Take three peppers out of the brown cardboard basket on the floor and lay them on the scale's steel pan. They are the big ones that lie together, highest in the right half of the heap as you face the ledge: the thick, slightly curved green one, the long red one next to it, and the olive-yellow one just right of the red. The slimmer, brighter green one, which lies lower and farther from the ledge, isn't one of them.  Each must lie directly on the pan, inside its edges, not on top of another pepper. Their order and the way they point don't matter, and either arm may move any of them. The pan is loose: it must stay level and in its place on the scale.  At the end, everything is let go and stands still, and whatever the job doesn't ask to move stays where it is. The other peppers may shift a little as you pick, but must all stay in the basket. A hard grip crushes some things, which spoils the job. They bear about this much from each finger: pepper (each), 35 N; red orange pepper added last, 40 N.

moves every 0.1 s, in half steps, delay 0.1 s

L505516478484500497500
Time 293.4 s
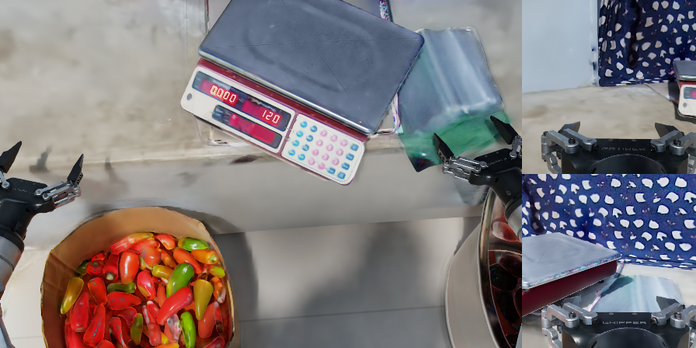C567 R581708366470529591595501531104e575702212 L413706356519527595598504479104e436702203

L513534455470500494500
L517536443466504494492
L519540441464504494492e446478467
L510522467480502497494e453482475
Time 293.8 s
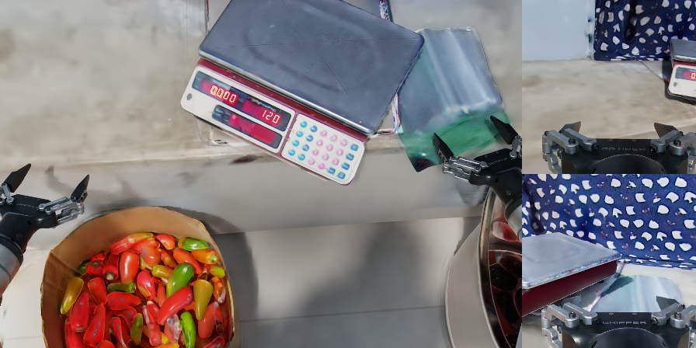C567 R581708366470529591595501531104e575702212 L415713347521545587598495479100e431700199

L514526467482506499494
L519542453474508497495
L515552447472508502500e332382457
L523558447474510503493e397412480
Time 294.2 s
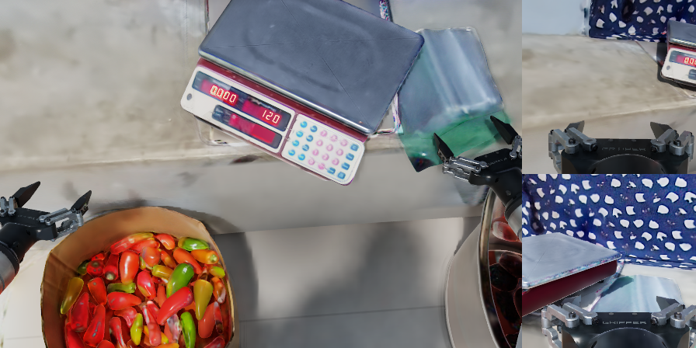C567 R581708366470529591595501531104e575702212 L417717340525556579597489478093e407686191

L527556447476510501494
L519550453478510501495
L521552455482510501493e452448501
L517556455484510503494
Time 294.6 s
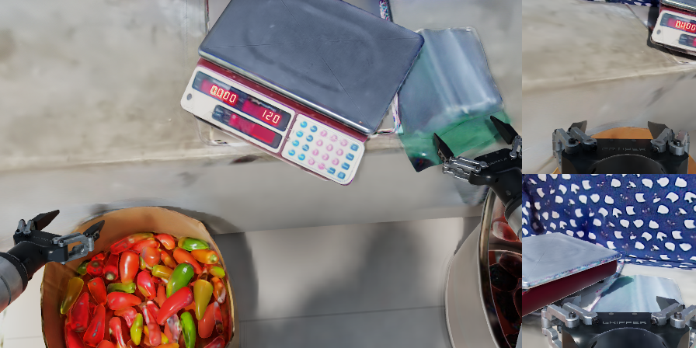C567 R581708366470529591595501531104e575702212 L422728330530568567595485473085e391672189

L519556455484510503500
L520556457488510503493e467458508
L520560459492512506493e461452510
L518560457492512506495
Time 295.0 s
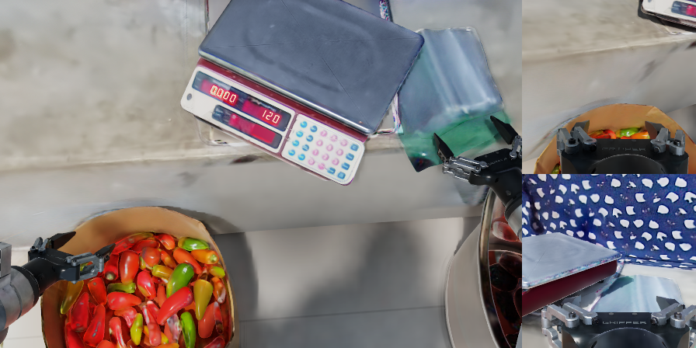C567 R581708366470529591595501531104e575702212 L426737323533573560593485468078e385665190

L518560461494512506493
L522562461496512508494e479476513
L520558463496510506500e477474517
L520556465498512506493
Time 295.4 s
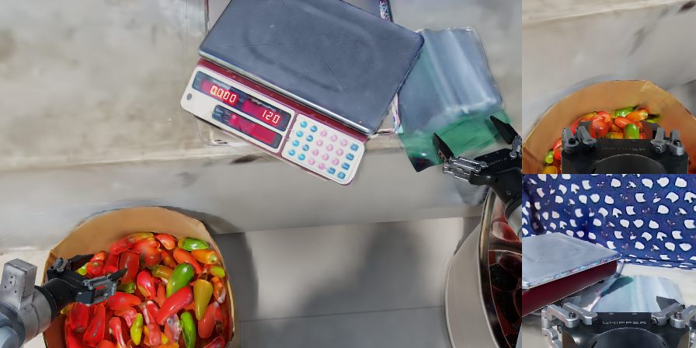C567 R581708366470529591595501531104e575702212 L431750314534577554591488460070e381661192

L520560465498512508494
L522556465498510506495
L522554467498510506493e499504510
L522560465498512506494e499506512
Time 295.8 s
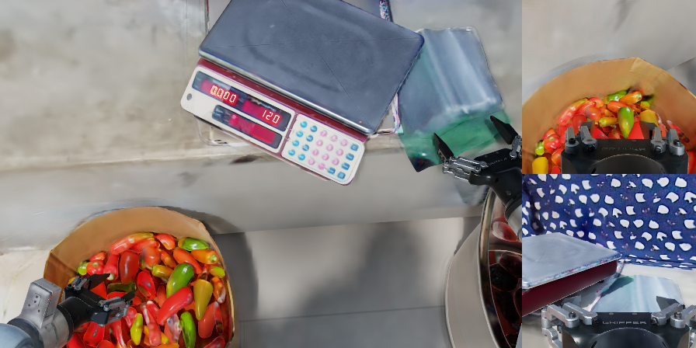C567 R581708366470529591595501531104e575702212 L434760308534579551588492453064e381660193

L518556467498510506500
L520556467498510506493
L522556469500510506493
L520552469500510506495
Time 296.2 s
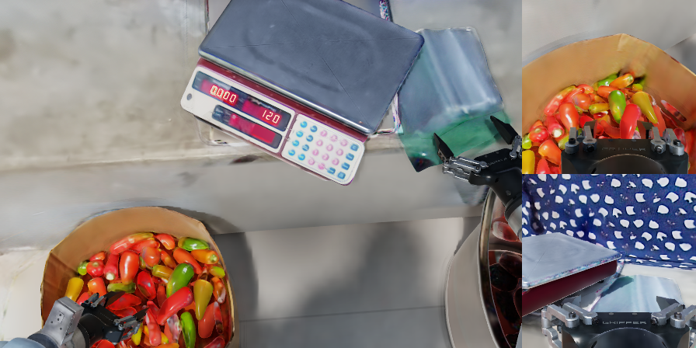C567 R581708366470529591595501531104e575702212 L439773301535581547584496445054e382663195

L511532481500506504500
L509524486500504502494
L509526488500504502494
L509528484498504502495
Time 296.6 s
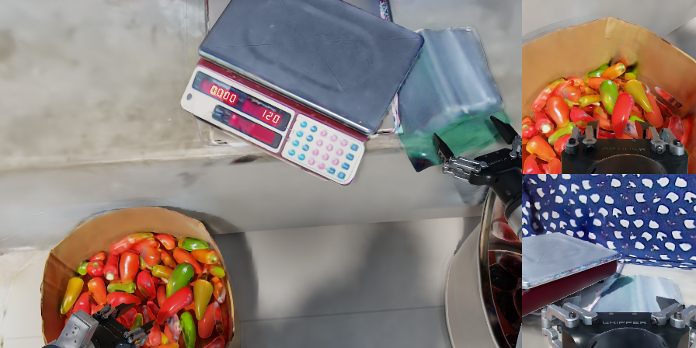C567 R581708366470529591595501531104e575702212 L441778298535582546582498442050e383665195

L507522488500504502500
L506518492
L507516490500502502500
L504514494
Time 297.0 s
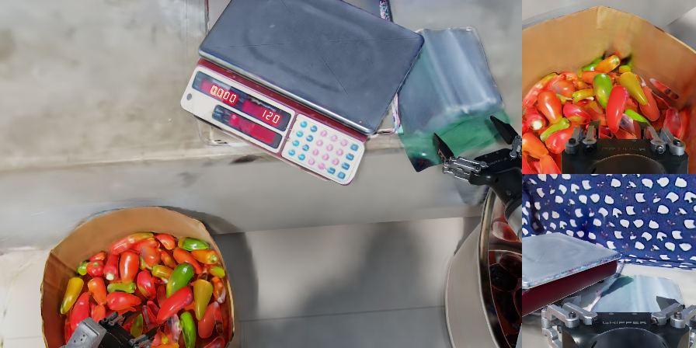C567 R581708366470529591595501531104e575702212 L443782295535582545580499440047e385667195

L504512494500502502500
L504512494
L502510496500502502500
L500506498
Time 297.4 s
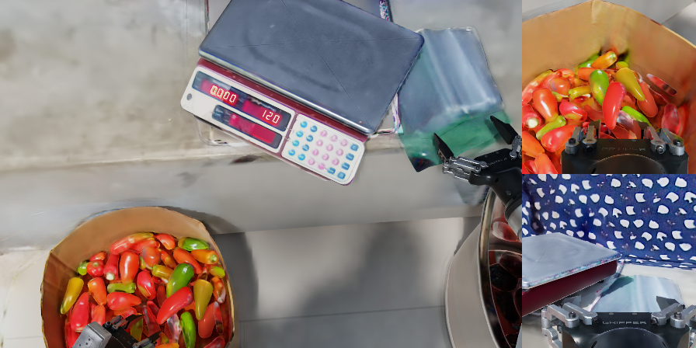C567 R581708366470529591595501531104e575702212 L444785294534583544579500439047e386668195

hold
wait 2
L505526518
L510548535
L510552537
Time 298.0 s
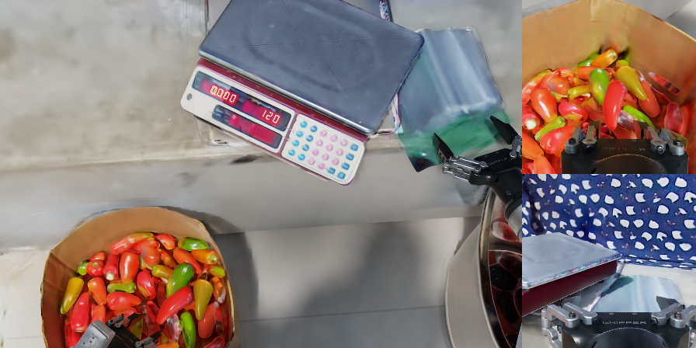C567 R581708366470529591595501531104e575702212 L444788296534583544579500439047e387671196

L503534524
L505528516
L511528515
L513528515
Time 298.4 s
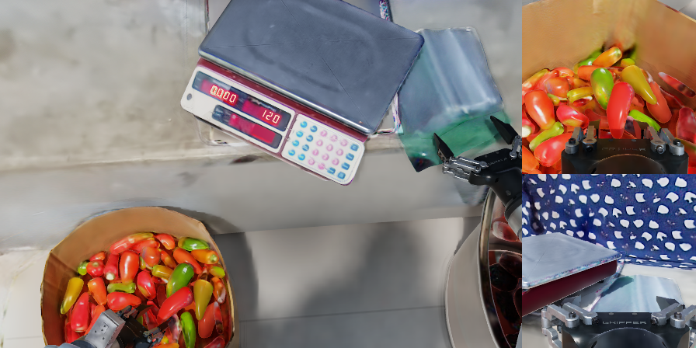C567 R581708366470529591595501531104e575702212 L446796301534583544579500439047e392678201

L507522512
L505518510
L506514508
L506514506
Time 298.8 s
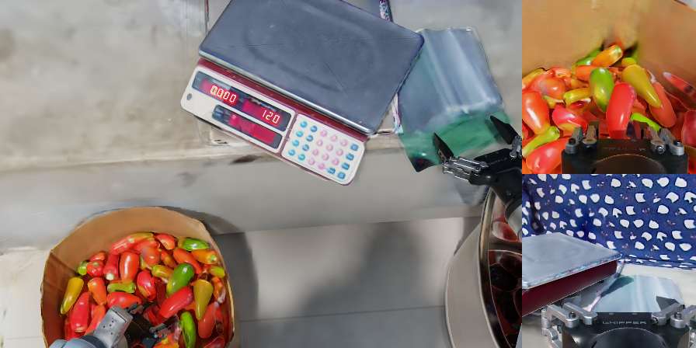C567 R581708366470529591595501531104e575702212 L448799303534583544579500439047e395681203

L506512506
L506514506
L506512506
L502506502500502500494
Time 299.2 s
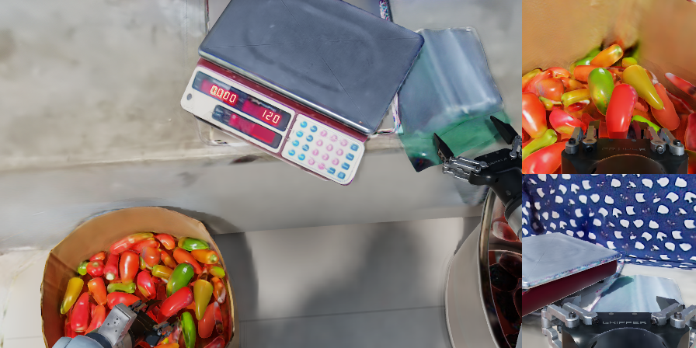C567 R581708366470529591595501531104e575702212 L449802304534583544579500439047e396683205

L500502500500502500494
L498500500500500500487
L498500500500500500487
L498500500500500500487
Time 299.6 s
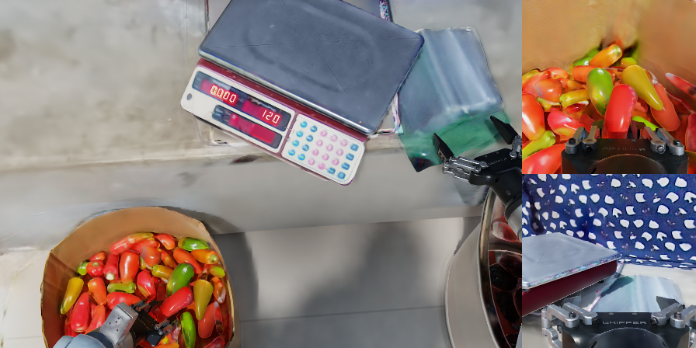C567 R581708366470529591595501531104e575702212 L449802305534583544579500438037e397684205

L498500500500500500487
L498500500500500500487
L498500500500500500494
L500500500500500500494
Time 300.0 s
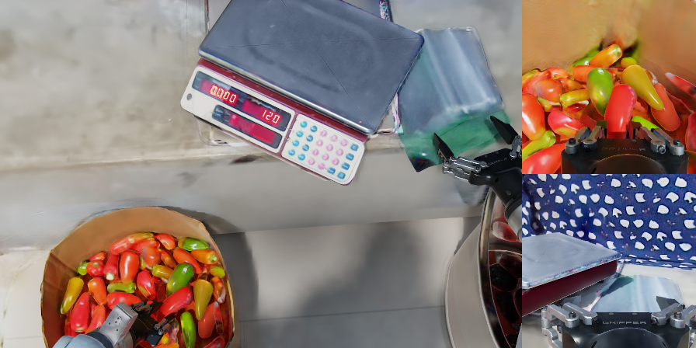C567 R581708366470529591595501531104e575702212 L449802305534583544579500438030e397683205

L500500500500500500494
L500500500500500500504
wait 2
L498454500
L496406500
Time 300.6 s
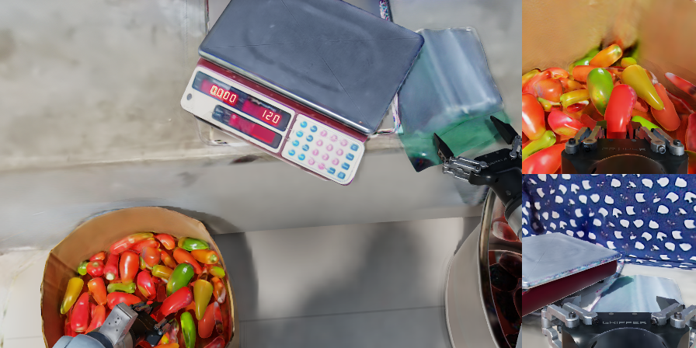C567 R581708366470529591595501531104e575702212 L448800304534584543579500439030e395681204

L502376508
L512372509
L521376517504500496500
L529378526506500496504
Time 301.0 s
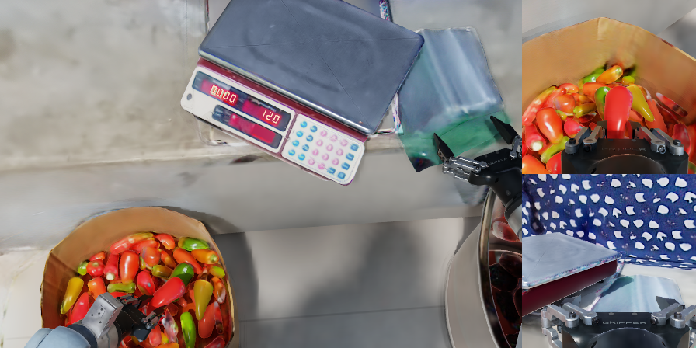C567 R581708366470529591595501531104e575702212 L447779305534583544579500439027e388673201

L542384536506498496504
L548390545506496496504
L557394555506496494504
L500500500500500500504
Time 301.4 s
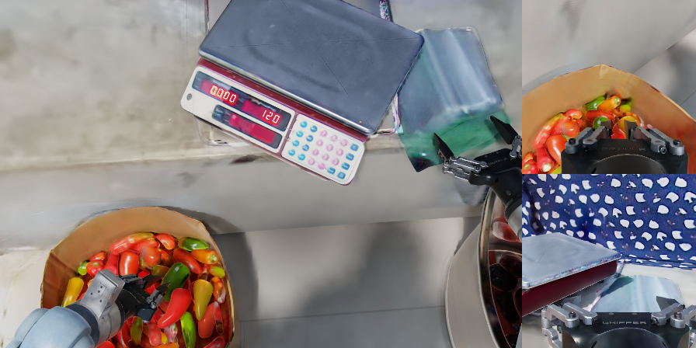C567 R581708366470529591595501531104e575702212 L454758312534582546581500441019e385670201

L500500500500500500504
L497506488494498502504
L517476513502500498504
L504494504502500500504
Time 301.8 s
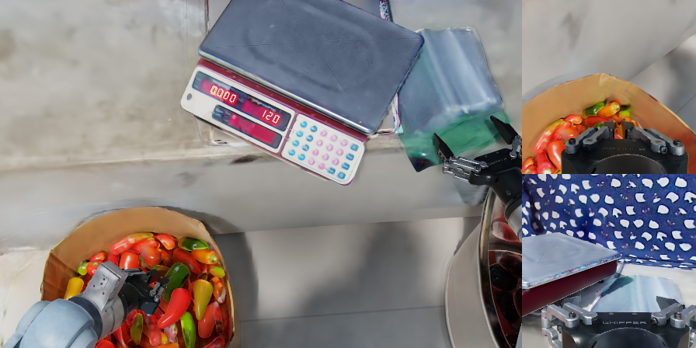C567 R581708366470529591595501531104e575702212 L454757313533582546581500442012e386671201

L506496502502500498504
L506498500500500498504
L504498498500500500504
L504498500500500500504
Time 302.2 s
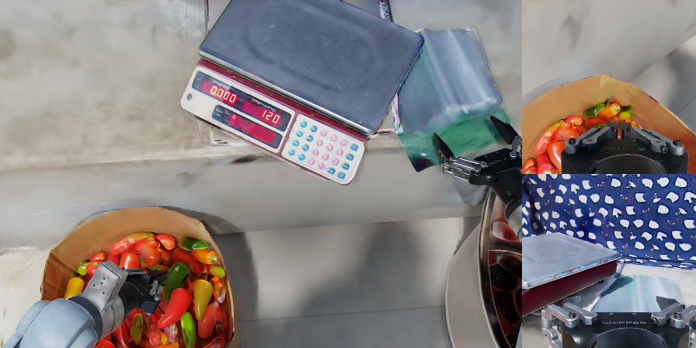C567 R581708366470529591595501531104e575702212 L455756313534582547581500442004e386671202

L502498502500500500504
L500500500500500500504
L500500500500500500504
hold
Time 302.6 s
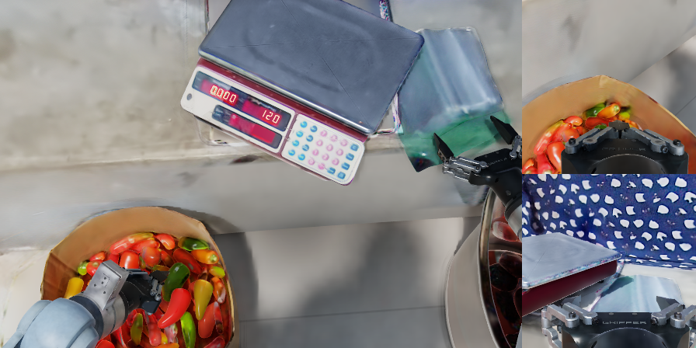C567 R581708366470529591595501531104e575702212 L455756313534582547581500442000e386672201

L495526486498500502540
L488552471496498502540
L488556467494496502540
L486556465494496504526e492490502
L486560465496496504514e490488505
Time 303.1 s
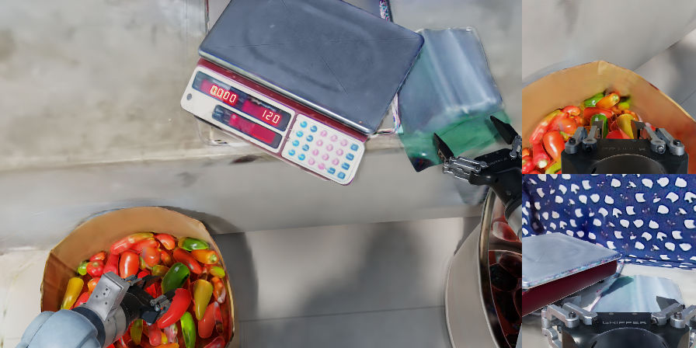C567 R581708366470529591595501531104e575702212 L453764309532583546582499443043e387672200

L484554467496498504506
L486552469494498504500
L486554469494498504500
L488552469496498504500
